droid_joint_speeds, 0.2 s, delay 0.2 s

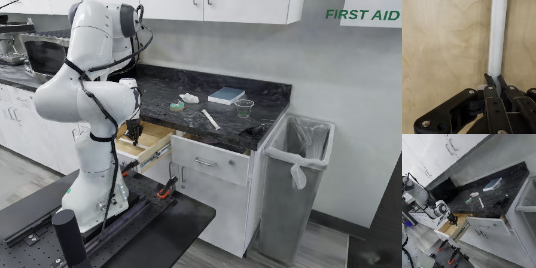R joints 34 42 2 -123 -5 163 126, 432 325 -124, -2 0 -100, 100 5 -2, 5. Camera -385 -612 553, 75 48 -46, 54 -84 0

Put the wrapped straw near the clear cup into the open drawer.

[0.00, 0.01, 0.00, 0.00, 0.00, 0.01, 0.01, 0.96]
